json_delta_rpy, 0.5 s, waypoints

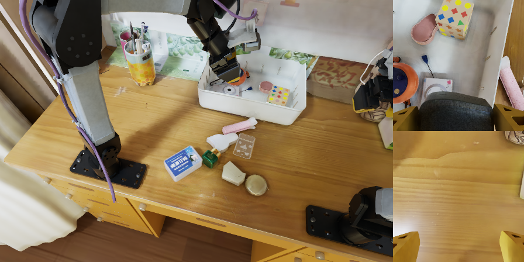R 256 -320 151, 21 2 -98, 8 -100 0, 64. L 318 36 150, 15 -56 -81, -97 -24 -2, 59. Camera -198 20 560, 56 13 -82, 25 -97 1

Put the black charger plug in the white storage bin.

{"right": {"position": {"x": 0.0, "y": 0.3, "z": -0.2}, "rotation": {"roll": -0.1, "pitch": -0.3, "yaw": 0.5}, "grip": 0.70}, "left": {"position": {"x": 21.3, "y": -52.2, "z": -1.6}, "rotation": {"roll": 6.6, "pitch": 3.0, "yaw": -12.4}, "grip": 0.19}}
